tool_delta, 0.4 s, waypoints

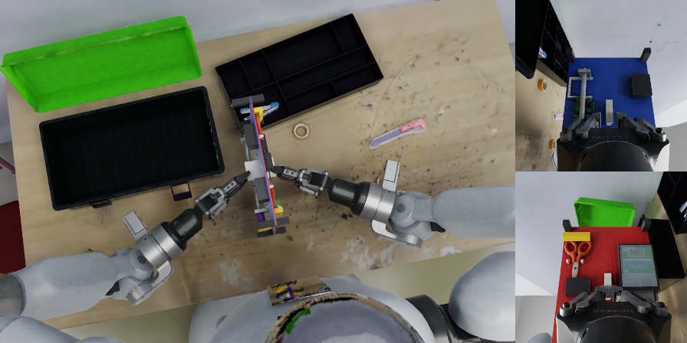R 27 1151 243, -95 1 32, 1 100 -1, 11. L -24 1154 228, 76 0 65, -1 -100 1, 23. Camera 1343, 0 98 20, 100 0 0

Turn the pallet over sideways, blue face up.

R500500500500500500489 L497501513500500500500
